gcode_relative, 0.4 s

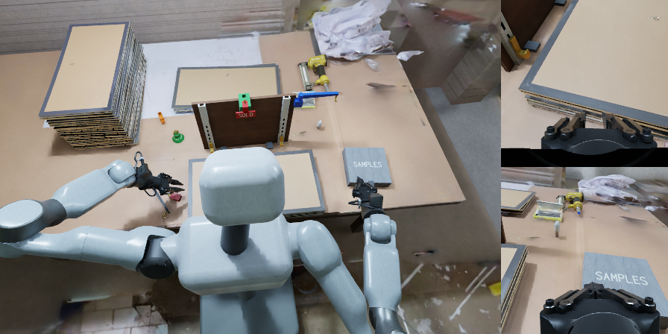R 294 -519 130, 85 -14 -50, -8 -99 15, 0. L 344 226 87, 15 -60 -79, -97 -25 0, 27. Camera -193 -37 1215, 47 -3 -88, -9 -100 -1

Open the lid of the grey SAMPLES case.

T1 G91 G1 X-16.5 Y-11.6 Z-13.1 A-2.1 B2.4 C-2.4 S0.0
T2 G91 G1 X0.0 Y0.0 Z0.0 A0.0 B0.0 C0.0 S26.8
